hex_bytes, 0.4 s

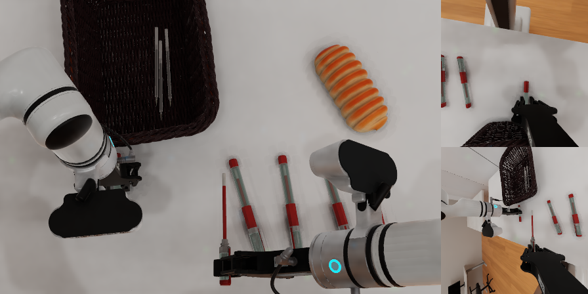R -1 709 63, -71 70 1, 70 71 0, 13. L -162 834 193, 0 100 0, -99 0 -10, 22. Camera 848, -1 96 28, 100 1 0

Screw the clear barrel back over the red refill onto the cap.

800800800800800800FFF8008068067F67FE7FCFFF
